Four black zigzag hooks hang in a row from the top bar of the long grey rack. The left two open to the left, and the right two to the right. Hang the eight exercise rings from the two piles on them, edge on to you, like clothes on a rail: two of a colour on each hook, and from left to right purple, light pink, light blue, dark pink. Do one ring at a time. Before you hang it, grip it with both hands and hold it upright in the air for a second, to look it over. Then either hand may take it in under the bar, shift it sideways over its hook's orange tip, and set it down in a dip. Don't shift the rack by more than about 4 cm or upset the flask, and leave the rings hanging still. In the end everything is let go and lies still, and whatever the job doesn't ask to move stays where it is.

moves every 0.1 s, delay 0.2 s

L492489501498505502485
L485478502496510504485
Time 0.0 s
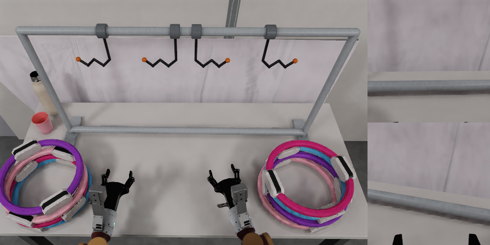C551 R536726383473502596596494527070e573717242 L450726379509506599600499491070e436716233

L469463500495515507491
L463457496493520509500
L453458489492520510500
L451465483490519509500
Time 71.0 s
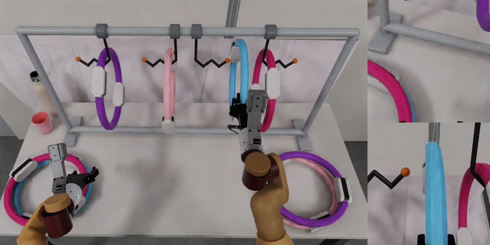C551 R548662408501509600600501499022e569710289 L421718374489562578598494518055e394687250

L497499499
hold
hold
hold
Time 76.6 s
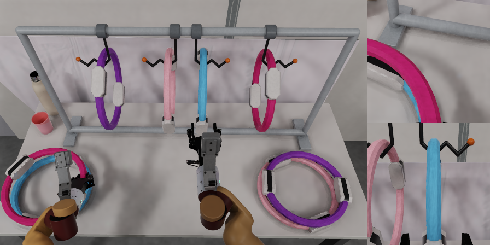C551 R519676387493501600600504507056e580712280 L423726378487555583598495519023e398692251

R501530480504493501500 L558467494520499486490
R500528479505493502500 L557467491519499486490
R500528478505492501500 L556466488519499485490e533530491
R500529478504492500500 L555465486519500483490e536528491
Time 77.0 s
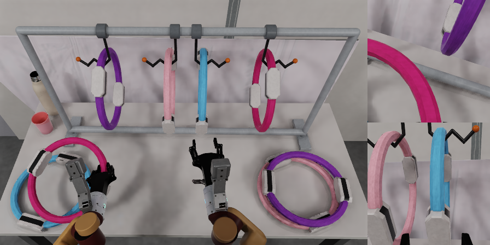C551 R520684379483491598598507518056e592710269 L444712377491530595595473518023e407702248

R500528476505493500500 L554467484517502481490
R500528475505493501500 L554466483516503480490
R499529473505492500500 L552469483515505477490
R498528471505492499500 L550473484513507475490
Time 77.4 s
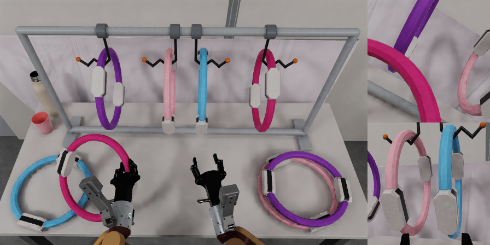C551 R520693370473481594595507529056e601707260 L466697372495504600585447506023e421712246

R496527470505492500500 L543475489511508476490
R495526469506491500500 L539473493510509475490
R492525468507491500500 L534468498509510475490e525509504
R490524468507491500500e497501486 L531463500509511475490
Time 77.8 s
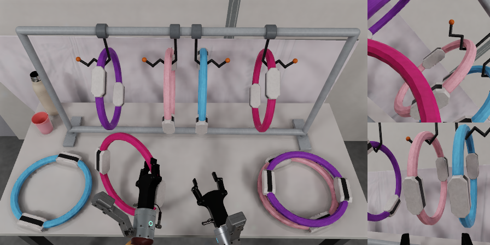C551 R519701358462470587591505542056e605704253 L484687368505486599560421486022e432717245

R487519473506492500500e493504489 L523465502508509479490
R487515479505494500500 L519470503506508483490
R488509486504495500500 L513477502505506488490
R490507490502496500500 L509481501504504491490
